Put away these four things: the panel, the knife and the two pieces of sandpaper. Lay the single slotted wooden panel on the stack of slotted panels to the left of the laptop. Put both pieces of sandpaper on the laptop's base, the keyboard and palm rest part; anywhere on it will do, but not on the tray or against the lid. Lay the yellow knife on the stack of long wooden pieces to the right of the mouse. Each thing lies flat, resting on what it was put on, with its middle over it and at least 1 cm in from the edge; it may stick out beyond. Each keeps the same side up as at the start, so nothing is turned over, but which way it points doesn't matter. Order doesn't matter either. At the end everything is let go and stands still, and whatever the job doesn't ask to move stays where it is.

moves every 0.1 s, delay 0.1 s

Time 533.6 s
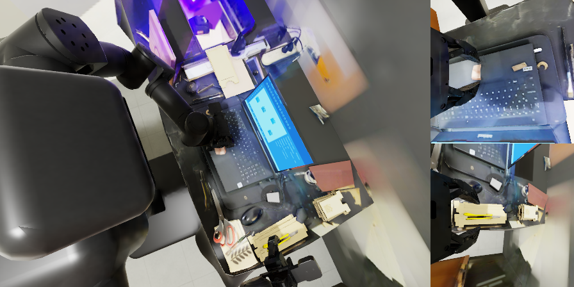C578 R561713193541589521545500411070e463643160 L502732292501600493598500517064e436642336

hold
hold
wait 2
L498478503500500500509
L496455506500500500509
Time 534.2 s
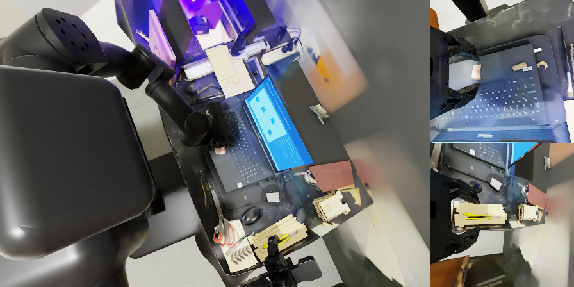C578 R561713193541589521545500411070e463643160 L500729293500600493598501518067e436641339

L497444509500500499508
L494444511
L497467507
L501489502e505492509
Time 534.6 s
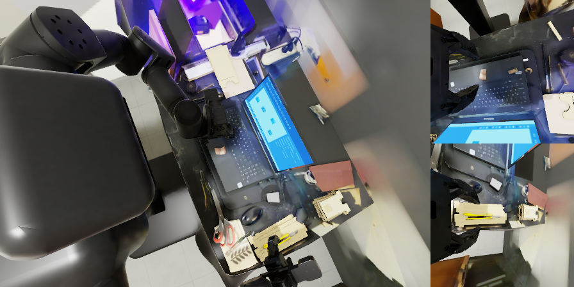C578 R561713193541589521545500411070e463643160 L499710296501600493598500518074e436636346

Le504496504
hold
hold
hold
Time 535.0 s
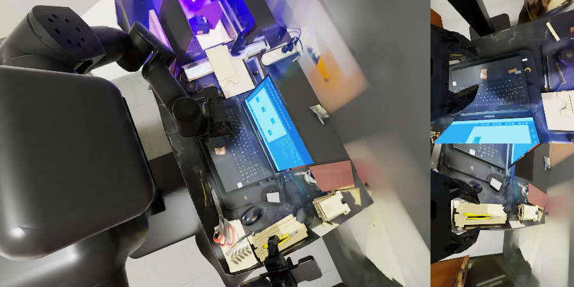C578 R561713193541589521545500411070e463643160 L499710296501600493598500518074e437635347

hold
hold
hold
hold
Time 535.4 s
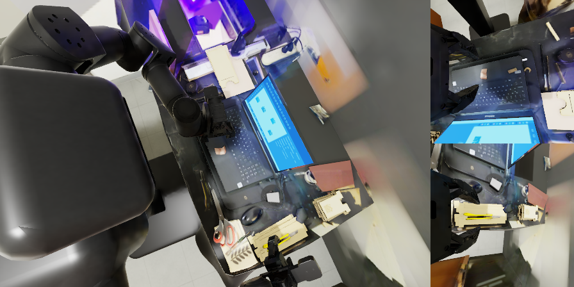C578 R561713193541589521545500411070e463643160 L499710296501600493598500518074e437635347

hold
hold
hold
hold
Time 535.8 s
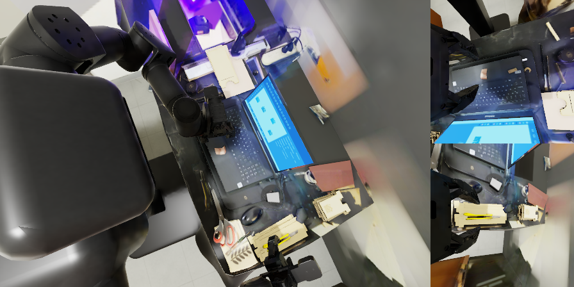C578 R561713193541589521545500411070e463643160 L499710296501600493598500518074e437635347

hold
hold
hold
hold
